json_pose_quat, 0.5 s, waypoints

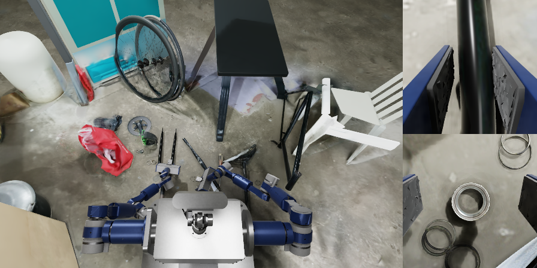R 397 -4 73, 11 35 -93, 95 -31 0, 69. L 560 199 29, 58 -3 -81, -11 -99 -4, 26. Camera -142 3 1584, 53 -1 -85, 1 -100 2
{"right": {"position": [0.397, -0.004, 0.073], "rotation": [0.109, -0.795, -0.578, -0.150], "gripper": 0.069}, "left": {"position": [0.560, 0.199, 0.029], "rotation": [0.005, -0.950, 0.059, -0.306], "gripper": 0.026}}

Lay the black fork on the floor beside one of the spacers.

{"right": {"position": [0.396, -0.005, 0.061], "rotation": [0.106, -0.795, -0.579, -0.150], "gripper": 0.070}, "left": {"rotation": [0.008, -0.950, 0.060, -0.305], "gripper": 0.038}}
